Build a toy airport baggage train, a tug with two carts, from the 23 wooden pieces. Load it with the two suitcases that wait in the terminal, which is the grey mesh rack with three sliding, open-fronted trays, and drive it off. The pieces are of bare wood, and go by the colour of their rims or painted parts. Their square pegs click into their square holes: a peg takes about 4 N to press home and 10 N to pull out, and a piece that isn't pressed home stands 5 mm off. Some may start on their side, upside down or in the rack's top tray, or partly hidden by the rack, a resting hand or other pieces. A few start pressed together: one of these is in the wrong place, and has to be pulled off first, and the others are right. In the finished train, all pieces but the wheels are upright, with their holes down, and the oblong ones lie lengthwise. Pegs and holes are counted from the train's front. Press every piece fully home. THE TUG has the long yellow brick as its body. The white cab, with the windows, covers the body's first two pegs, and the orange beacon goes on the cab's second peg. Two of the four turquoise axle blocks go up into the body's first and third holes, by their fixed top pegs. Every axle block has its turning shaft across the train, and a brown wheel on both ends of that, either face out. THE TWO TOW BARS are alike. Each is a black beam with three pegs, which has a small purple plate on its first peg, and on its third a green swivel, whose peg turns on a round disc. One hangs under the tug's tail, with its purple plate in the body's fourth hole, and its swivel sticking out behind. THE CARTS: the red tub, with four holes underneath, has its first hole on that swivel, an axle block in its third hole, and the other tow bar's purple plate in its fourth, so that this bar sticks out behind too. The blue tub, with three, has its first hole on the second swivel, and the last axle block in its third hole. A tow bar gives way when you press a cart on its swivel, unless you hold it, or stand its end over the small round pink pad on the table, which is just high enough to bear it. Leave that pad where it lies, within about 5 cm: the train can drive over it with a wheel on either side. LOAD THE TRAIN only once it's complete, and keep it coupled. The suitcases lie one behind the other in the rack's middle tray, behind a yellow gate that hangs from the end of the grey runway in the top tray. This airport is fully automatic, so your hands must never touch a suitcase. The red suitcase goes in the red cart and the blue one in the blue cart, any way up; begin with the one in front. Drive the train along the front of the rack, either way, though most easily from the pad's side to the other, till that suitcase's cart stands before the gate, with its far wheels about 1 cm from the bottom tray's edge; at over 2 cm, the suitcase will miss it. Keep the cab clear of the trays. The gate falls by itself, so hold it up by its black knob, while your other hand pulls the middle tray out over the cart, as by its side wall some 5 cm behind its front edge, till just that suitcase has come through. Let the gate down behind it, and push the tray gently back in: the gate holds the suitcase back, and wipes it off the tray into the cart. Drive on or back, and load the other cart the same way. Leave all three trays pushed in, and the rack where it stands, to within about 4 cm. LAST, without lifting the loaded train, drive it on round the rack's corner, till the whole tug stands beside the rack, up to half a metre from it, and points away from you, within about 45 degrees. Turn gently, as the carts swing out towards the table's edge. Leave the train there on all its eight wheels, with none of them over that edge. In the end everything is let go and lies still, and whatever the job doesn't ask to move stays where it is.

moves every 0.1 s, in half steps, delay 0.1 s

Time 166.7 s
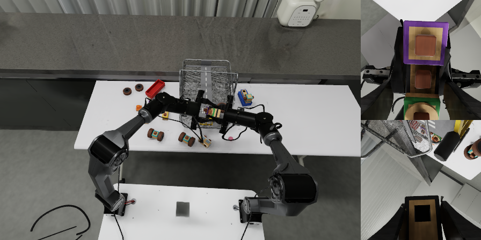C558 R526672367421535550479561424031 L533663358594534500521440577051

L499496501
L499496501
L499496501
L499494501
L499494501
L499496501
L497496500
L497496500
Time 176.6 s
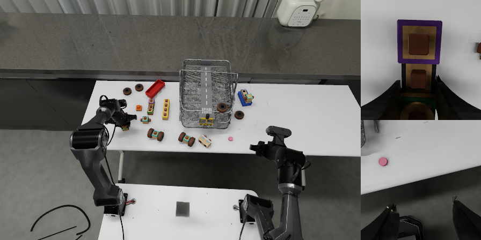C558 R583687329509586550597504477055 L424724380503599514599495514031

R533498523505504486500 L476522499497508511490
R533498523505504486500 L476522499497508511490
R532498525507504487500 L476522499496508513490
R532498525507504487500 L477522498496508513490
R532498525507504487500 L477522498497508511490
R533498523507504487500 L476520499497508511490
R533498523505504486500 L477520498497508511490
R532498525505504486500 L477520498497506511490
R532498525507504487500 L477520498497506511490
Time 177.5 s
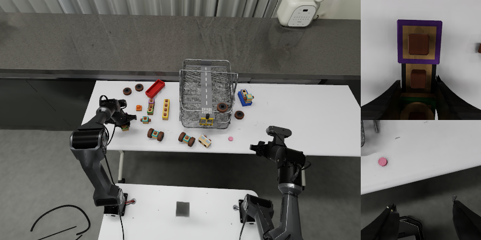C558 R583687329509586550597504477055 L424724380503599514599495513031

R532498525507504487500 L477520498497506511490
R532498525507504487500 L477520498497508511490
R532498525507504487500 L477520498497508511490
R532498525507504487500 L480518498496506510490
R532498525505504486500 L480516498496506510490
R532498525505504486500 L480516498496506510490
R532498525507504487500 L482514499497506509490
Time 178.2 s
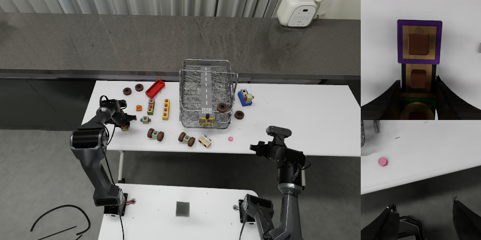C558 R583687329509586550597504477055 L423725380502599514599496513031

R532498525507504487500 L483514498497506509490
R532498525507504487500 L483514498497506509490
R532498525507504487500 L483514498499506510490
R532498525507504487500 L483514498499506510490
R532498525505504486500 L483512498497506509490
R532498525505504486500 L484512499497506509490
R532498525507504487500 L483512498497506509490
R532498525507504487500 L483512498497506509490
R532498525507504487500 L482512499497506509490
R532498525507504487500 L483512498497506509490
R532498525507504487500 L483512498497506509490
R533498523505504486500 L484512499497506509490
R532498525505504486500 L484512499497506509490
R532498525507504487500 L483512498496506510490
R532498525507504487500 L483512498497506509490
R532498525507504487500 L484512499497506509490
R532498525507504487500 L484512499497506509490
R532498525507504487500 L483512498497506509490
R532498525505504486500 L483512498497506509490
R532498525505504486500 L484512499497506509490
R532498525507504487500 L484512499497506509490
R532498525507504487500 L483512498497506509490
R532498525507504487500 L483512498497506509490
R533498523507504487500 L484512499497506509490
R533498523507504487500 L484512499496506510490
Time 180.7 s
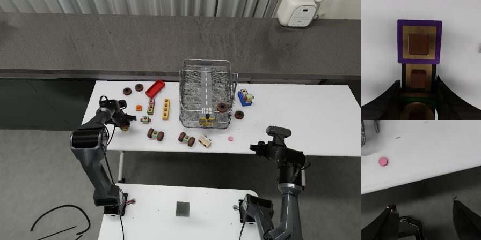C558 R583687329509586550597504477055 L423725380502599514599496513031

R532498525505504486500 L483512498496506510490
R532500525505504486500 L483512498497506509490
R532498525507504487500 L484510499497506509490
R532498525507504487500 L484510499497506509490
R532498525507504487500 L484510499497506509490
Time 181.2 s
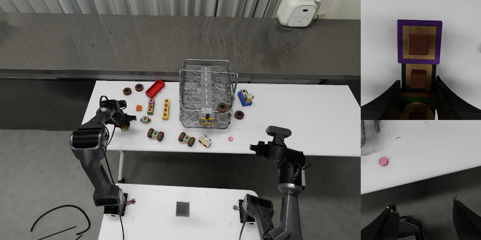C558 R583687329508586550597504478055 L423725380502599514599496513031

R532498525505506486500 L484512499497506509490
R533498523505504486500 L484512499497506509490
R532498525507504487500 L484510499497506509490
R532498525507504487500 L484510499497506509490
R532498525507504487500 L484510499497506509490
R533498523505504486500 L484510499497506509490
R533500523505504486500 L484510499497506509490
R532498525507504487500 L487510499497504509490
R532498525507504487500 L492506500500502506490
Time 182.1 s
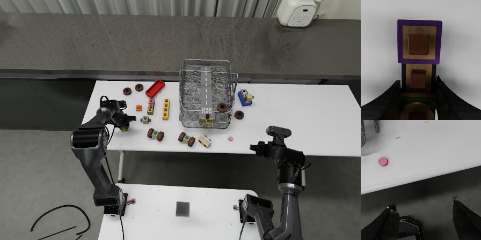C558 R583687329508586550597504477055 L422726379500599513599498512031

R532498525507504487500 L494502500
R533498523505504486500 L496502502
R533498523505504486500
R532498525507504487500
R532498525507504487500
R532498525507504487500
R533498523505504486500
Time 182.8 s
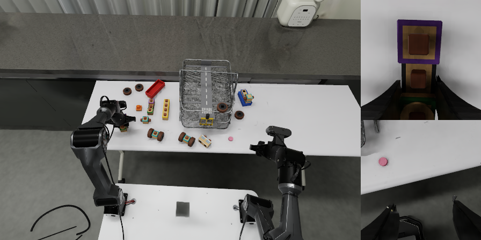C558 R583687329508586550597504477055 L421726380499599513599500511031

R533498523505504486500
R532498525507504487500
R532498525507504487500
R532498525507504487500
R532500525505504486500
R532500525505504486500
R532498525507504487500
R532498525507504487500
R532498525507504487500
R533498523505504486500
R533498523505504486500
R533498523507504487500
R532498525507504487500
R532498525507504487500
R532500525507504487500
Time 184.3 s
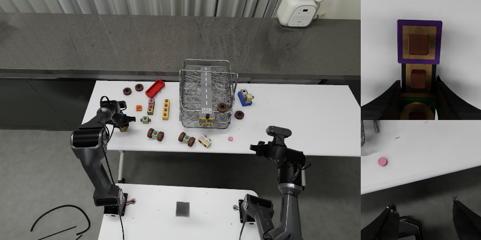C558 R583687329509586550597504477055 L421726379498599513599500511031

R532498525507504487500
R532498525507504487500
R532498525507504487500 L500508500
R532498525507504487500 L500516500497500500490
R532500525505504486500 L503522500
R526498522507504487500 L503524500
R520498516505504491500 L503522500
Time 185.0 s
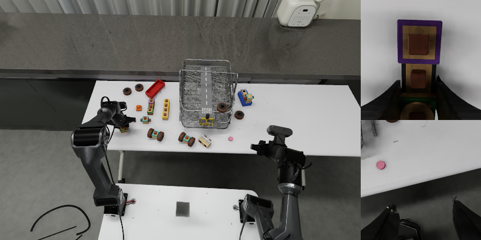C558 R585687330511585552597502477055 L421729379498599512599500511031

R516500515504502493500 L501520501
R513500515504500493500 L503520500499502499490
R513500515506500494500 L503520500
R513500515504502496500 L503518500
R512500514504502496500 L503512500
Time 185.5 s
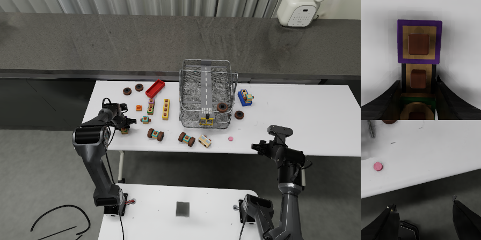C558 R586687330512585552597500476055 L421733379498599512599500511031

R512498514503502494500 L503506500
R512498514504502496500 L503506500
R512498514504502496500 L503506500
R512498514504500493500 L503504500
R512498514504502496500 L503504500
R512498514504502496500 L503506500
R512498514506500494500 L503506500
R512498514506502494500 L503504500
R512498514504502496500 L503504500
R512498514504502496500 L503506500
R512498514503500494500 L503506500
R512498514504502496500 L501504501
R512498514506502494500 L503506500
R512498514504502496500 L503506500
R512498514504502496500 L503504500
R512498514504500493500 L501504501
R512498514506502494500 L503506500
R512498514504502496500 L503506500
R512498514504502496500 L503504500
R512498514504502496500 L503504500
R512498514506502494500 L503506500
R512498514506502494500 L501504501
R512498514504502496500 L503504500
R513498515503500494500 L503504500
R513498515504500493500 L503506500499500499516
R512498514506502494500 L503506500499500499516
R512496514506502494500 L503504500499502499511
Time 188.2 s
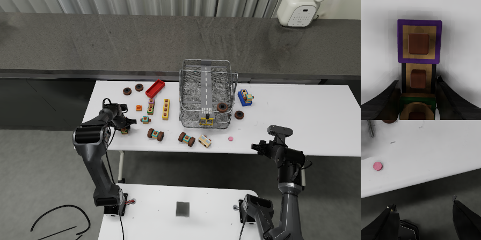C558 R586687330512585552597501476055 L421733379498599511599501511040

R513498515506502494500
R513498515503502494500
R513498515503502494500
R512498514506500494500
R512496514506500494500
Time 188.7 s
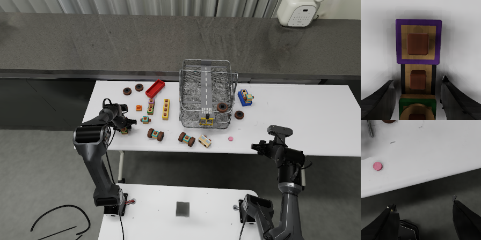C558 R586687330512585552597501476055 L421734379498599511599501510045

R512496514506500494500 L501486499
R513498515506502494500 L500474497
R513498515504502496500 L501454493
R512498514504502496500 L501438493
R512498514504502496500 L510426496501500501500
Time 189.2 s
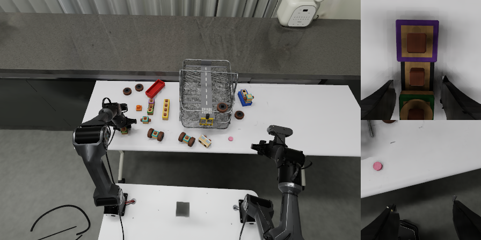C558 R586687330512585552597500476055 L421731379499599511600500510045

R512496514506502494500 L518424498504500501500
R512496514506502494500 L541432506510502501500
R512498514504502496500 L561440514513504501500
R512498514504502496500 L561452517514506502500
R512498514504502496500 L567464520516506501500
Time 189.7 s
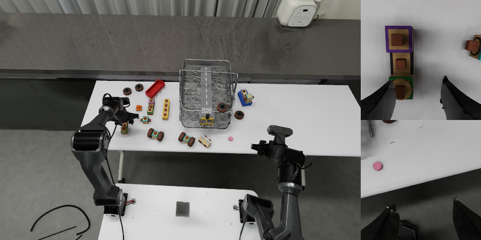C558 R586687330512585552597500476055 L428719381500599515600499508045

R512498514506502494500 L571474524518506501500
R512498514506502494500 L571476529520506502500
R512498514504500496500 L574476535526506502500
R512498514504500496500 L577474538527506501500
R512498514504502496500 L576476539527506501500
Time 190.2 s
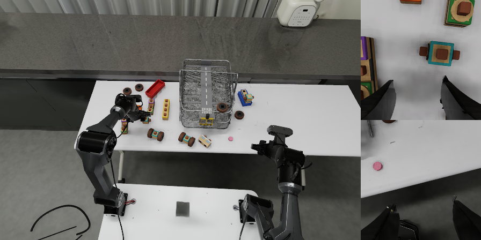C558 R586687330512585552597500476055 L443717384500597524600499504045

R512498514504502496500 L577476541527506501500
R512498514504502496500 L580476540527508501500
R510498515504502496500 L579480539527508501500
R512496514506502494500 L577484541525508499500
R510496515506502494500 L572486541524506501500
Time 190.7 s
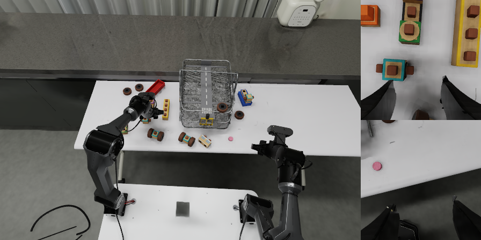C558 R586687330512585552597500476055 L459715389501593537600499499045

R512496514504500496500 L563486538523506499500
R512498514504502496500 L555484533523506499500
R512498514506500494500 L537482527518506498500
R512496514506502494500 L532484525517504500500
R510498515504502496500 L529486525516504498500
